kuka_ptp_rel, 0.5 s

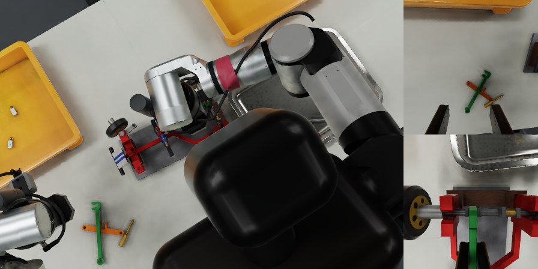R joints -84 -29 77 -81 -64 87 81, 332 -61 100, -2 -21 -98, -100 8 0, 8. L joints -17 39 13 -121 46 109 73, 280 327 165, 9 -9 -99, -1 -100 9, 48. Camera 89 63 1285, 15 -9 -98, -53 -85 0

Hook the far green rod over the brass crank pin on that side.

R: PTP_REL {A1 1.82, A2 -2.51, A3 -0.72, A4 -2.77, A5 0.80, A6 -3.23, A7 -0.11}
R: GRIP(0.0)
